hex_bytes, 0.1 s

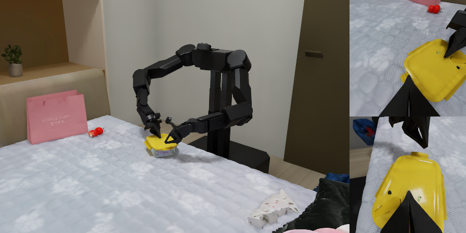R -88 747 1710, 48 60 -64, -80 0 -60, 0. L -44 720 1575, -75 64 19, 25 1 97, 0. Camera 818, 0 34 94, 100 0 0

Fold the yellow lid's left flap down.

7FD7FE7FC800800800FFF800800800800800800FFF
